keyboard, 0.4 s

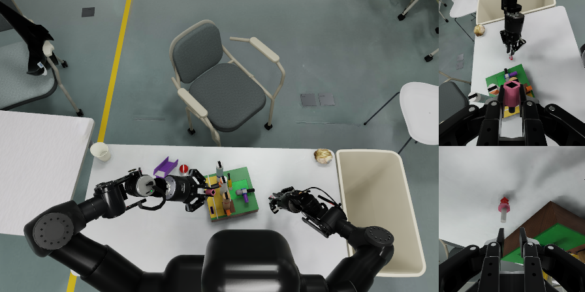R 227 1285 331, -35 87 36, -71 0 -70, 24. L -35 980 271, 68 72 12, -8 24 -97, 20. Camera 1372, 0 91 41, 100 0 0

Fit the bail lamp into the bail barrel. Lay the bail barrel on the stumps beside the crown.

R> d13 f18 w8 e1 L> x20
